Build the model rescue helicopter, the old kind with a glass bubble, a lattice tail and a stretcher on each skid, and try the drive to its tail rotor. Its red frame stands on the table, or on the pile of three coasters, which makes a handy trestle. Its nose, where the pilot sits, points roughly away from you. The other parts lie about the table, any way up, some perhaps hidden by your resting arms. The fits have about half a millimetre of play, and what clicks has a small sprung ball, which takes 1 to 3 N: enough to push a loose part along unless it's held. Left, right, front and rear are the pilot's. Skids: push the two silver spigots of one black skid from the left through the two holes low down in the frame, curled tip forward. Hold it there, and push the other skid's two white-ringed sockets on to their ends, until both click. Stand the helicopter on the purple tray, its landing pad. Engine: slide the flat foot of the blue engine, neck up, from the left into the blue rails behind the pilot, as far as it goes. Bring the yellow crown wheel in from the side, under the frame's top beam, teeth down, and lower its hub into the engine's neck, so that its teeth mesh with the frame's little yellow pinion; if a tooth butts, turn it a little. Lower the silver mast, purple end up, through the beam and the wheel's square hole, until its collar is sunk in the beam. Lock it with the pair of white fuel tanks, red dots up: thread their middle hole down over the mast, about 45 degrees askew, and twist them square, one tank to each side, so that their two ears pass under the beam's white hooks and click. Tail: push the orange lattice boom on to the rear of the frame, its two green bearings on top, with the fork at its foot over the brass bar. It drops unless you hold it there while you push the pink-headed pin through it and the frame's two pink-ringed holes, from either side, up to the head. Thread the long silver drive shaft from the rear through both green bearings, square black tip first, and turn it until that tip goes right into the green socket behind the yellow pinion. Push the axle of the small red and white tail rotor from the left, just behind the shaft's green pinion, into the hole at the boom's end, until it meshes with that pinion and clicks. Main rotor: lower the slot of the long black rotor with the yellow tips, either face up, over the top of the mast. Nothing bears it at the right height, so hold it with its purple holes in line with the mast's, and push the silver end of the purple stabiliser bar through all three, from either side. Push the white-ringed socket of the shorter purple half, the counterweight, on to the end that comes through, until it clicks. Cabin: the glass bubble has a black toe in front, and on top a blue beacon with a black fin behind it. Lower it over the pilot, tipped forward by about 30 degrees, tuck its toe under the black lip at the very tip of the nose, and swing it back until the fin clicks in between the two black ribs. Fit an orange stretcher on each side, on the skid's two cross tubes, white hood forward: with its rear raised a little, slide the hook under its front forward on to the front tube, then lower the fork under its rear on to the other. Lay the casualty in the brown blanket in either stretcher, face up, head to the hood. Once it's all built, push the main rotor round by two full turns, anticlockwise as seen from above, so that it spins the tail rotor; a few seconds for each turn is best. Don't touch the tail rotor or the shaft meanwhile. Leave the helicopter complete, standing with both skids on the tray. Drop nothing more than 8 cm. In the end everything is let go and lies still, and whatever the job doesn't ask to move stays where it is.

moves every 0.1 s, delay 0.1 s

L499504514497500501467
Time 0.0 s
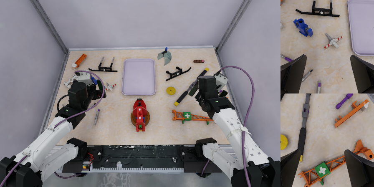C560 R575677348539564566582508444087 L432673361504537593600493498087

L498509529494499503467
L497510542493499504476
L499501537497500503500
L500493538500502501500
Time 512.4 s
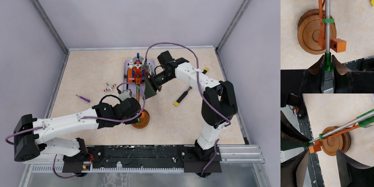C560 R497674346417551478524569569054 L488685322535579550592460500012

L500499512
L500499513
L500499513
L500500511
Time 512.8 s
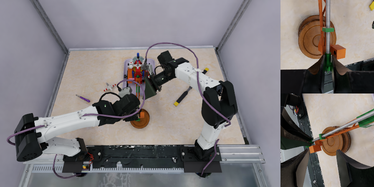C560 R497674346417551478524569569054 L488685326535579551591460500012

L500500509
L500499509
L501499509
L501499507
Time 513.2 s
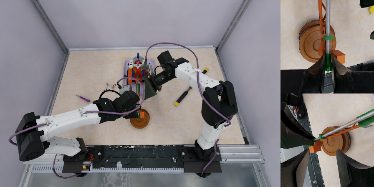C560 R497674346417551478524569569054 L488685329535579550592460500012

L500500504
hold
hold
hold
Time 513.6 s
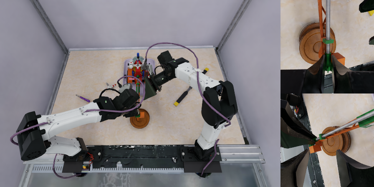C560 R497674346417551478524569569054 L488685330535579550592460500012

hold
L500500503
L501500505
L501500506
L501500506
L500500506
L500500507
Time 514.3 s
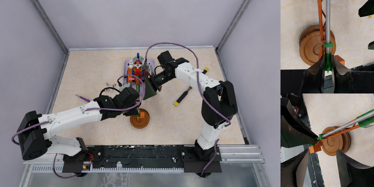C560 R497674346417551478524569569054 L488685332535579550592460500012

L500500507
L501500507
L500500504
L500500502
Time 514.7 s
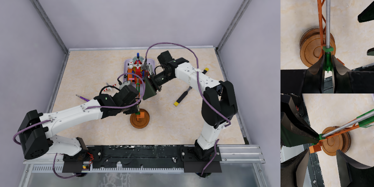C560 R497674346417551478524569569054 L488685334535579550591460500012

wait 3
L500500502
L500500505
L500499505
L500500503
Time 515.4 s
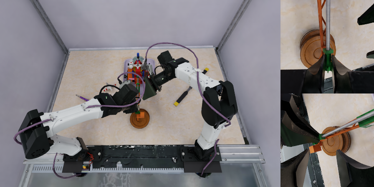C560 R497674346417551478524569569054 L488685335535579550591460500012

hold
hold
L500500501500500500525
L500500501500500500525
L500500501500500500522
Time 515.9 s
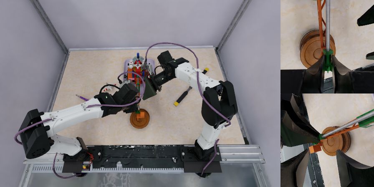C560 R497674346417551478524569569054 L488686336535579550592460500024

hold
L501497500
L501497500
L500498500
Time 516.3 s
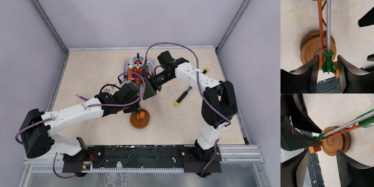C560 R497674346417551478524569569054 L488686336535579550592460500036

hold
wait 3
R513500502503505495500 L497494498
R525499505506511490500 L495489497
R536499506509515486500 L490479496
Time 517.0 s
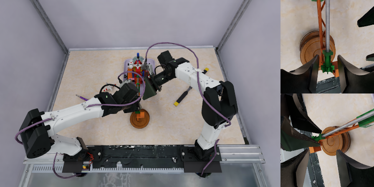C560 R498674346417553480525567570054 L489685336535579550592460500036

R543504505509519483500 L486471494
R545511507508521482500 L482469494
R545517507506522481500 L480473494500499502500
R544518508505522482500 L480488497499498505500
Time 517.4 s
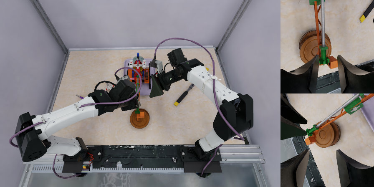C560 R510669347423564503546552572054 L486675336537577552590456500036

R545516509506523482500 L480501501499497507500
R545515510506524483500 L479509507499495508506
R545515510506524483500 L477512512501493509506
R545514510506525484500 L472515520502490511505
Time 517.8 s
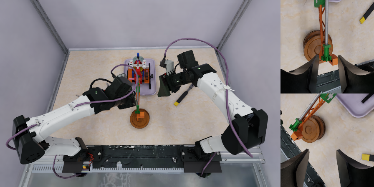C560 R520668348433571521564540566054 L483674337535578553591458502039

R546515511506525484500 L468519526503487513500
R543515510506524486500 L463524531504485516500
R540515510505523487500 L461526534504484517500
R535515510504520489500 L463525532504485516500
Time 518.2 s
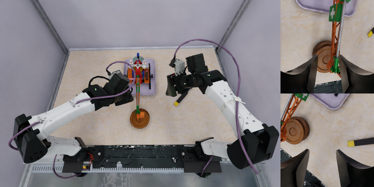C560 R531668350448575541580526554054 L476676345522578558593465512042

R534514510504520489500 L463524533504485516500
R534514510504519490500 L463523534505485516500
R534513509504519490500 L463522534505485516500
R534512509505520491500 L462521535505485516500
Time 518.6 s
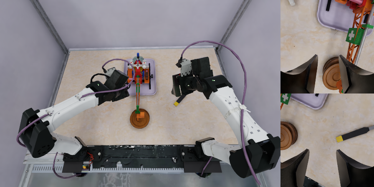C560 R539668351461575553589517542054 L467682355504578562594476524042

R534512509505520491500 L462520535505484517500
R534512509505520491500 L462518536505485517500
R536511509505521492500 L463515537505485517500
R537511510505521492500 L463512538505485516500
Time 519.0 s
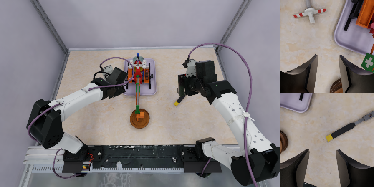C560 R547667352474573563595509529054 L457689365485576563592488537042

R536511509505521492500 L465510536505486515500
R527511508503516494500 L474506525504490512500
R528510508502515495500 L476506520503491510500
R529511508500515496500 L479504517503492508500
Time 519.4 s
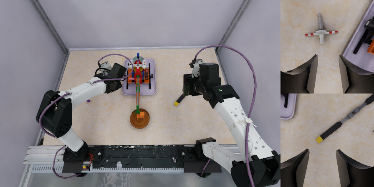C560 R554666353486570570599504516054 L449693374470573562588496547042

R531511507500515496500 L478505518502492507500
R527512506499513496500 L479506516501492507500
R520512504499510497500 L484509510501494506500
R514513504498507497500 L489509506501496505500
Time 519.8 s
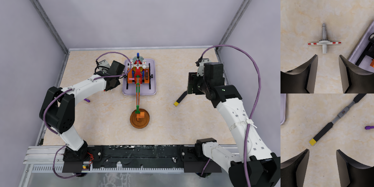C560 R560666355494569572600503506054 L445695379464571561585498552042

R510513503498505498500 L491510503501497505500
R509513503498505498500 L490512501500497505500
R509513503498505498500 L489515500499497505500
R508513503498504498500 L488517498499497505500
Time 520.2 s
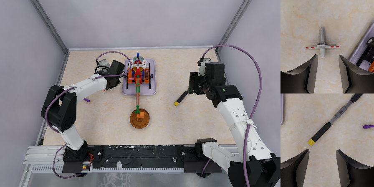C560 R562666355496569572600502504054 L445695382464570562585496553042

R507512503498504498500 L488516497498497506500
R505509502498503498500 L488515495498498506500
R503505502 L489513494498498506500
R501502501 L489511493498498506500
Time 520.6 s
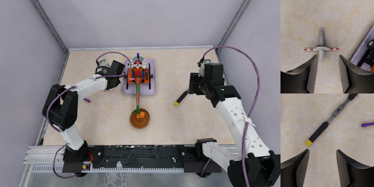C560 R563669355499571571600501500054 L444697383464569562584496554042

L488511493498498506500
L488510493497498506500
L490509493497498505500
L493506496498498504500
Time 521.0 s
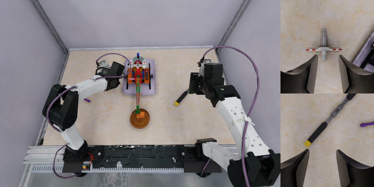C560 R564669356500570571600500499054 L443699382462569562584498554042

L495504496499499503500
L497502497
L499501497
hold
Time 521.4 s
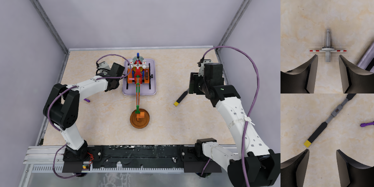C560 R564669356500570571600500499054 L441700381459568561583501555042

hold
hold
hold
hold
hold
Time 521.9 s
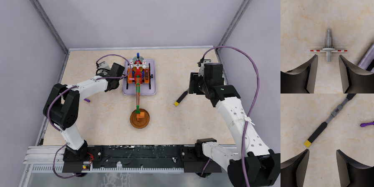C560 R564669356500570571600500499054 L441700381459568560583502555042

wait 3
L501499501
L502505501
L503511501
L503514501
L503516501
L502516501
L502515502
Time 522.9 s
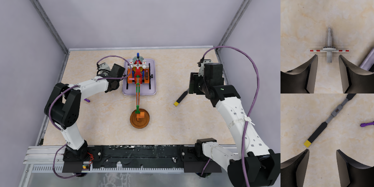C560 R564669356500571571600500499054 L441703380458569559583503555042

L501515503
L501516503
L501515503
L502514502
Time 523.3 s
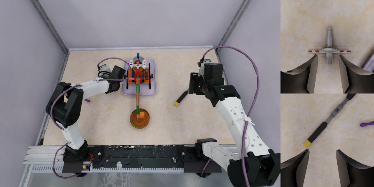C560 R564669356500571571600500499054 L441706381458569559583503555042

L502513502
L501514502
L501512502
L501509502
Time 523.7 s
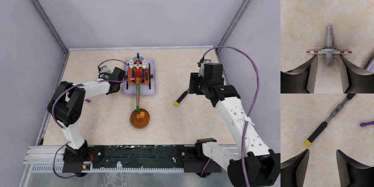C560 R564669356500571571600500499054 L441709381458569560583503555042

L502506502
L502504502
L501504501
L501504500
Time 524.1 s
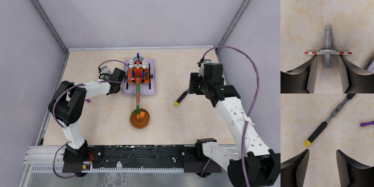C560 R564669356500571571600500499054 L441710381459568560583501555042

L501502500
hold
hold
hold
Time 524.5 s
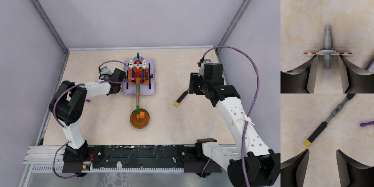C560 R564669356500571571600500499054 L442711381459568560583501555042

L500500500499500499460
L500500500499500499460
L500500500499500499472
L501500499499500499489
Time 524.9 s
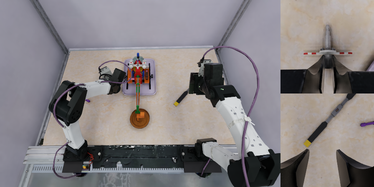C560 R564669356500571571600500499054 L442711381459568560583501555012

L501500499499500499489
L501500500499500499489
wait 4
R487500495501491501500 L501492499
R474500490501483502500 L501484499
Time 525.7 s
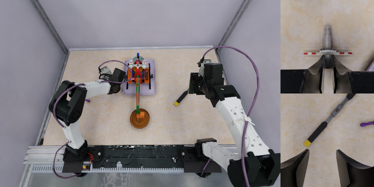C560 R564669356500571571600500499054 L442711381459569560583501555012

R465500485501476502500 L502473499
R460498483502472503500 L502461500502501500490
R461498483502472503500 L503461497504501500490
R461500482502471502500 L504465493505502499490
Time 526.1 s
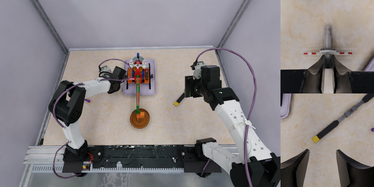C560 R555669352485570570598503518054 L442708380459571557584504554012

R460501481502471502500 L506473486505503499490
R460500481503470502500 L510479480504505500490
R461499481504471503500 L514483469504508500490
R461498482505471504500 L515483462503510500490
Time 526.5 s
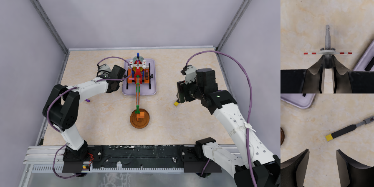C560 R544670347466569563590505544054 L443702377462571560585502552012

R463498483505472504500 L515481458503512500490
R464496486506473504500 L516479458502514500490
R470494490506478504500 L513482465501512501490
R468494490507477505500 L508487473495514502490
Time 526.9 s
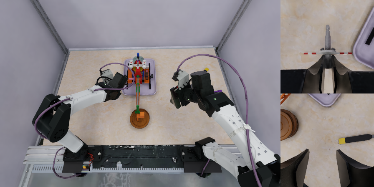C560 R534671342449568554576507564054 L449698364470571564591501541012

R466495488507475506500 L503493481489515505490
R462497486507472506500 L500496483484518506490
R460497485507471507500 L502493487483520505490
R459496485508471507500 L505491490482521504490
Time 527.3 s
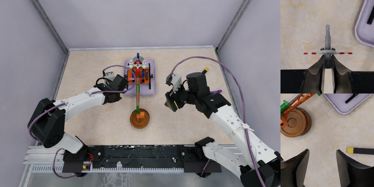C560 R524671337435563541558507581054 L452696357479579558596508525012

R459496484508471508500 L503493490481521504490
R458495484509470509500 L503497487480523504490
R458495484509470509500 L503499485479523503490
R458494483508471510500 L502499484480524501490
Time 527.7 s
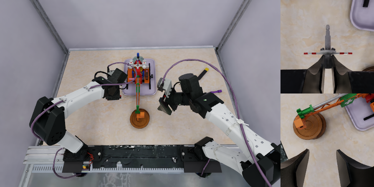C560 R515671333424559528538506592054 L453695355486587547599512508012

R458494482508471510500 L504497485480524500490
R457493481507474509500 L504497485481525498490
R457492481506476508500 L505497485481525497490
R464499486505482507500 L505497485481525494490
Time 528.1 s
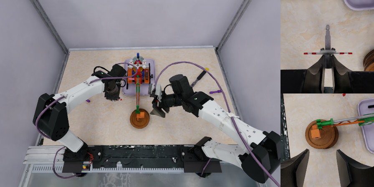C560 R504673327416554509514505599054 L454694351495595531599510486012

R472504494505488507500 L505496484481525493490
R482500500505493507500 L506496484482525491490
R488498500505495506500 L506496483483525490490
R492495499503496505500 L507496482484525487490
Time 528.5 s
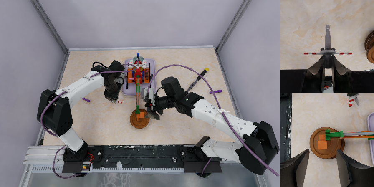C560 R497676325415552502504503600054 L455694348506599513594499466012

R493494498503496504500 L507495483484524486490
R495496497502496503500 L507494483485524484490
R495496496502496503500 L508493483486523482490
R496497496501497502500 L509493482487523479490
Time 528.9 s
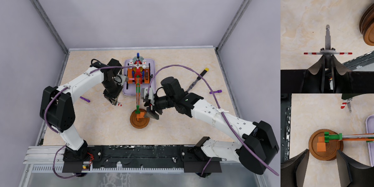C560 R496675326414550502503501600054 L456693344518598495585482450012

R497498497 L509493482487522478490
R499499498 L510492482488520476490
L511492482489519474490
L511491481491517472490
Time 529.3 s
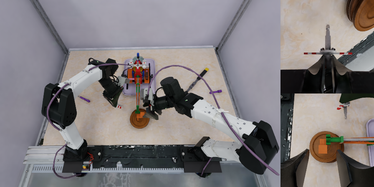C560 R495674325413549500500501600054 L457692341533592479570461441012

L512490480492516470490
L512491479494514469490
L512493477494513469490
L512493476494510468490
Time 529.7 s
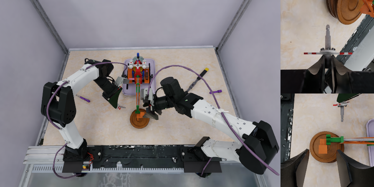C560 R495674325413549500500501600054 L459690338551580469551443436012

L512491478496508467490
L512491479498506466490
L513490480500504465490
L514489480502502465490
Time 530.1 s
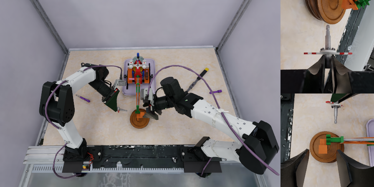C560 R495674325413549500500501600054 L461690333568563463530430435012

L514487482504500465490
L512486487504499473490
L512485490505499479490
L511484491504500484490
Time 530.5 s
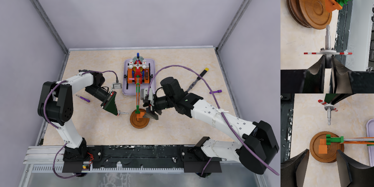C560 R495674325413549500500501600054 L462690329581545462512425435012

L510485488503500487490
L510486487503501488490
L509486485503501489490
L508486487503500490490
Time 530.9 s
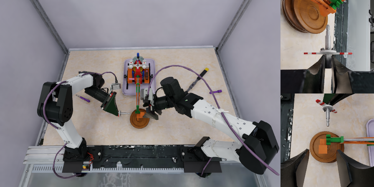C560 R495674325413549500500501600054 L464689327584539463505426433012

L507487489502500492490
L507488492502500493490
L506489493502500494490
L506490493501500494490
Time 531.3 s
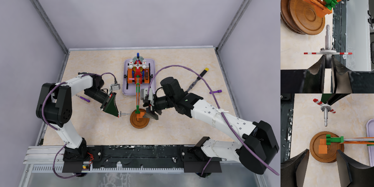C560 R495674325413549500500501600054 L464688326585538464504426433012

L506490493501500494490
L505491494501500495490
L504493496501500496490
L502496497
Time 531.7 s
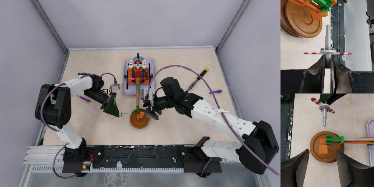C560 R495674325413549500500501600054 L465686325587535464501427431012

L500499498
hold
hold
hold
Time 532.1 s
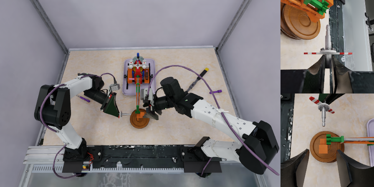C560 R495675325413549500500501600054 L466685324587533464499428431012

hold
R499506501
R497512501
R497515501
R495514502
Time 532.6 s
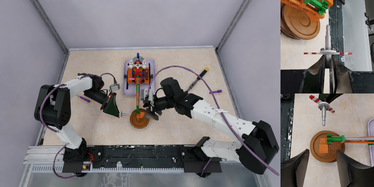C560 R496676324413549500500501600054 L466685324587533464499427431012

R494512504
R493512505
R494513504
R494514504
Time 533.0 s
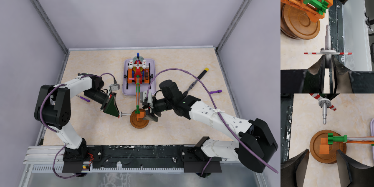C560 R495679324413550499500501600054 L466685324587533464499427431012

R494512504
R494511505
R494510504
R494511504
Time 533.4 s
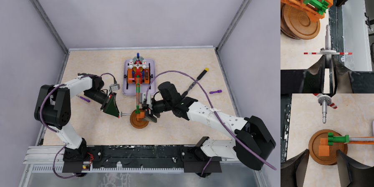C560 R494683324413550499499501600054 L466685324587533464499427431012

R495509503
R496506503
R497504504
R497503503
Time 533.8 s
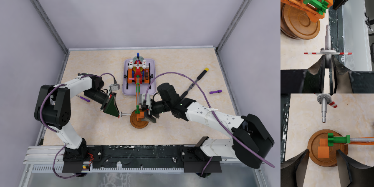C560 R493685324413549499499500600054 L466685324587533464499427431012

R497503503
R498504502
R498504502
R499502501
